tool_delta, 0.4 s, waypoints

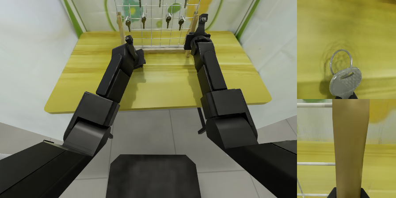R 211 361 568, -1 26 97, 100 0 1, 18. L -41 441 457, 33 80 50, 92 -38 0, 6. Base. Camera 465, -1 87 50, 100 1 0

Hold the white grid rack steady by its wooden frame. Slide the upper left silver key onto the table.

R500500500500500500495 L496497507499497500494 B500500500
